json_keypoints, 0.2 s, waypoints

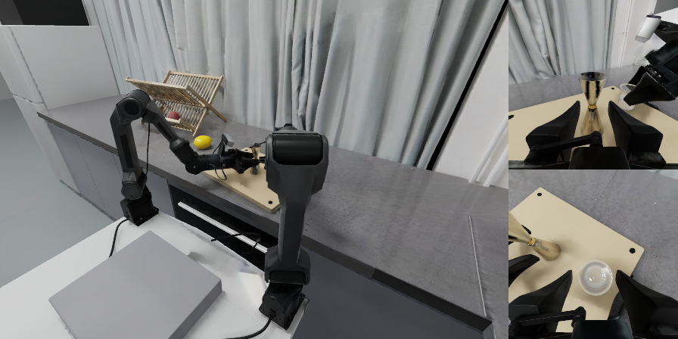R 327 -105 69, 52 26 -82, 44 -90 -1, 74. L 322 19 81, 80 -59 -10, -59 -81 0, 46. Camera -317 -421 499, 71 48 -51, 56 -83 0
{"right": {"points": [265.0, -135.7, 167.4, 306.5, -62.5, 69.8, 347.5, -147.0, 69.1]}, "left": {"points": [225.6, 90.1, 92.6, 302.4, -7.1, 80.8, 341.4, 46.0, 81.0]}}

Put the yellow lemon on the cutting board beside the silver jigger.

{"right": {"points": [248.6, -144.4, 191.7, 289.0, -71.6, 93.2, 330.3, -156.7, 92.7]}, "left": {"points": [201.4, 111.5, 104.1, 267.2, -1.0, 90.5, 328.9, 84.5, 91.2]}}
